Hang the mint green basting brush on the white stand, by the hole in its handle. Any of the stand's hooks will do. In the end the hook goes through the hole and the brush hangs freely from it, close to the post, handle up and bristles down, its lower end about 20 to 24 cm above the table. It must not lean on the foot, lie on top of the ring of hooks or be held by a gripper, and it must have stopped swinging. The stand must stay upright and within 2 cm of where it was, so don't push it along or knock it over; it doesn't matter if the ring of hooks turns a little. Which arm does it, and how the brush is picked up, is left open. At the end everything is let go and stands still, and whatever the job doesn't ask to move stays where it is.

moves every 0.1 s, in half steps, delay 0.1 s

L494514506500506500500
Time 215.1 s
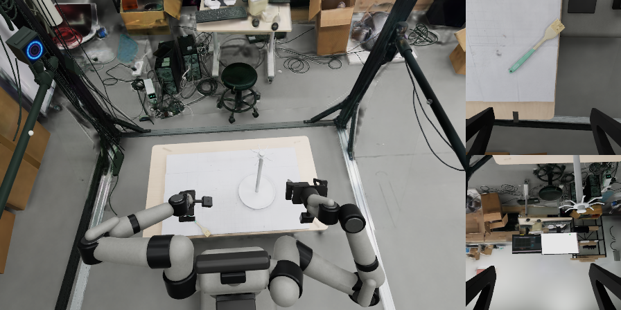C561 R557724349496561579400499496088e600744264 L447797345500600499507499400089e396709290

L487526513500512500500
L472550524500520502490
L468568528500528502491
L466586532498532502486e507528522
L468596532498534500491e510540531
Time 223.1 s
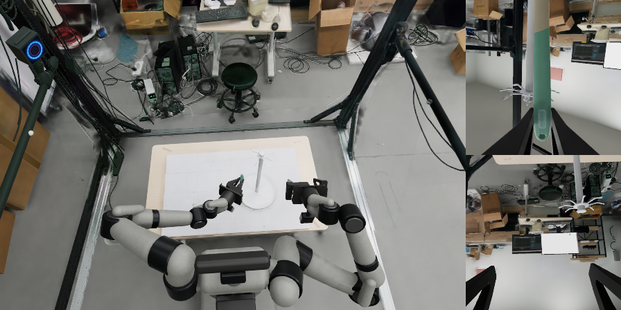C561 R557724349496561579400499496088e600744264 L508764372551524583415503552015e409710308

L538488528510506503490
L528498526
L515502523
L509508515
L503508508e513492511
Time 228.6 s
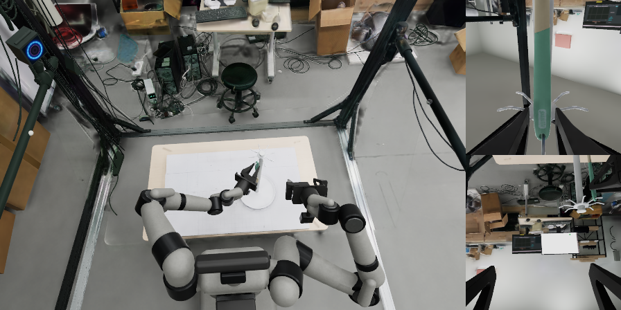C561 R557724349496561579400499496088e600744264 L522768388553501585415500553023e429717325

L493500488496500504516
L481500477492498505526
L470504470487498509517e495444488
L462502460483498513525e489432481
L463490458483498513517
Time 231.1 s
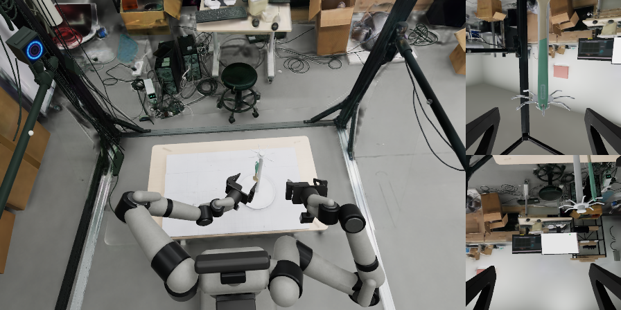C561 R557724349496561579400499496088e600744264 L513768372551525582415500553079e421700317

hold
hold
hold
hold
hold
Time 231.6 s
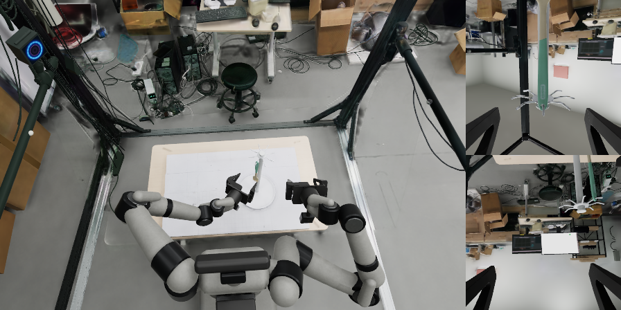C561 R557724349496561579400499496088e600744264 L513768372551525582415500553079e421700317

done
